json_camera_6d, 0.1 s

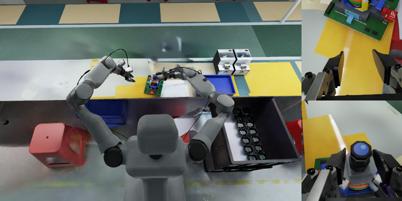R 39 -203 1372, -81 -1 58, 33 -84 44, 42. L -141 -173 1343, 48 26 84, 32 84 -44, 41. Camera 1257, 0 -47 -88
{"right": {"position": [0.039, -0.203, 1.372], "rotation": [-0.481, -0.550, -0.683, 0.329, -0.835, 0.441], "gripper": 0.042}, "left": {"position": [-0.141, -0.173, 1.343], "rotation": [0.815, -0.482, -0.321, 0.322, 0.837, -0.442], "gripper": 0.041}}

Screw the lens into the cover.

{"right": {"position": [0.039, -0.203, 1.371], "rotation": [-0.480, -0.551, -0.682, 0.330, -0.834, 0.442], "gripper": 0.040}, "left": {"position": [-0.141, -0.173, 1.343], "rotation": [0.815, -0.482, -0.321, 0.322, 0.838, -0.441], "gripper": 0.041}}
